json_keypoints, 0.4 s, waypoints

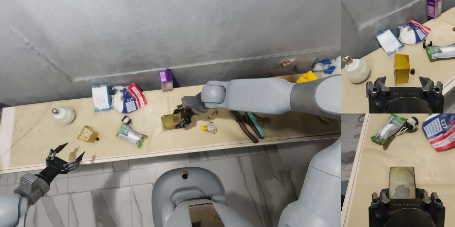R 423 37 36, -5 51 -86, 100 2 -5, 62. L 337 473 119, 66 -30 -69, -55 -82 -17, 81. Camera 228 54 906, 26 0 -97, -12 -99 -3
{"right": {"points": [428.6, -24.0, 139.2, 381.8, 36.0, 37.8, 463.3, 37.4, 33.8]}, "left": {"points": [257.2, 509.3, 200.9, 309.2, 431.9, 110.2, 364.0, 514.4, 126.9]}}

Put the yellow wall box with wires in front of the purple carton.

{"right": {"points": [427.2, -25.7, 136.1, 364.8, 33.2, 35.4, 475.9, 34.4, 28.8]}, "left": {"points": [257.3, 509.4, 201.0, 309.5, 432.0, 110.4, 364.3, 514.5, 127.1]}}
